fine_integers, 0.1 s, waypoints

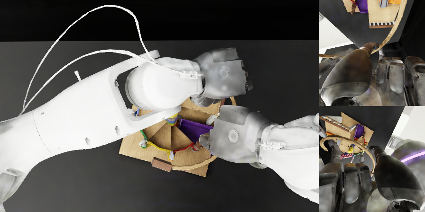R 330 -96 358, 13 -13 -98, -54 -84 4, 33, tips -51 -73 197, -47 -114 197, -26 -77 96, -8 -80 90, 10 -86 79. L 440 -108 322, 12 -24 -96, 51 -82 27, 6, tips -42 88 188, -41 100 188, -25 79 99, -6 81 93, 14 87 84. Camera 260 33 1030, 20 0 -98, 2 -100 0
32990,-9649,35785,29172,-8546,2500,3299,-5051,-7314,19678,-4657,-11413,19653,-2644,-7713,9574,-824,-8002,9025,1000,-8616,7919,43998,-10779,32215,27621,7854,750,569,-4175,8792,18817,-4099,9999,18815,-2483,7947,9852,-556,8109,9313,1384,8676,8357

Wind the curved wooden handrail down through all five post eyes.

32432,-9150,40749,29187,-8516,2497,3548,-5041,-7334,19672,-4647,-11387,19646,-2645,-7714,9573,-829,-8010,9017,989,-8634,7904,44028,-10784,32204,27611,7855,780,0,-4197,8729,18854,-4118,10050,18843,-2476,7938,9865,-556,8110,9313,1384,8676,8356
